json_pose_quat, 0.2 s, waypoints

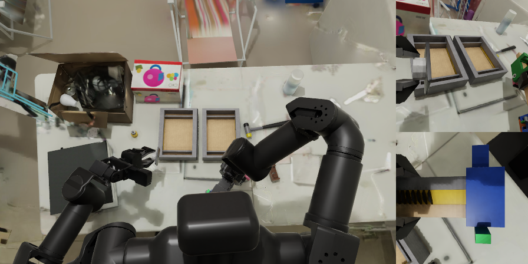R 265 -92 123, -1 1 -100, 60 80 0, 50. L 345 207 184, 44 -55 -71, -79 15 -60, 32. Camera 36 23 1308, 33 0 -94, -3 -100 -1
{"right": {"position": [0.265, -0.092, 0.123], "rotation": [0.005, -0.317, -0.948, -0.002], "gripper": 0.050}, "left": {"position": [0.345, 0.207, 0.184], "rotation": [0.022, -0.529, 0.759, -0.380], "gripper": 0.032}}

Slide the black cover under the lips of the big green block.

{"right": {"position": [0.255, -0.101, 0.123], "rotation": [0.003, -0.166, -0.986, 0.003], "gripper": 0.008}, "left": {"position": [0.343, 0.195, 0.175], "rotation": [0.060, -0.395, 0.829, -0.391], "gripper": 0.000}}
